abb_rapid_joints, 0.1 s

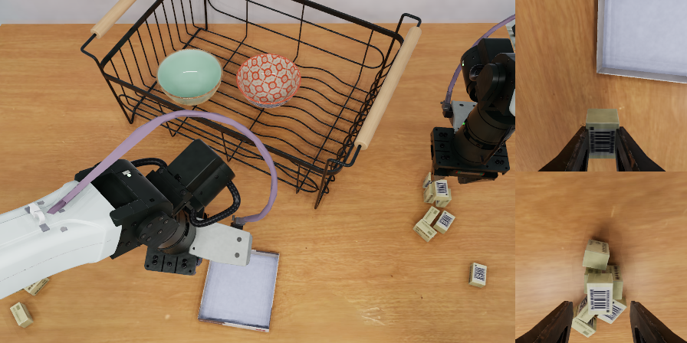R joints -1 107 81 -61 0 4, 355 -315 76, 4 -1 -100, -10 -99 0, 41. L joints -45 91 62 -47 -6 53, 242 89 84, 24 -8 -97, -96 12 -24, 19. Camera 0 -9 721, 49 0 -87, 0 -100 0
T_ROB_R: MoveAbsJ [-1.3,106.9,80.6,-60.9,0.3,4.0], vmax, fine, tool0;
T_ROB_R: g_MoveTo 40.9;
T_ROB_L: MoveAbsJ [-45.0,91.0,61.7,-47.3,-6.4,53.1], vmax, fine, tool0;
T_ROB_L: g_MoveTo 19.3;

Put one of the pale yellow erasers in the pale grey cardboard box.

T_ROB_R: g_MoveTo 39.9;
T_ROB_L: MoveAbsJ [-55.7,88.6,54.7,-31.2,-16.4,45.4], vmax, fine, tool0;
T_ROB_L: g_MoveTo 12.2;
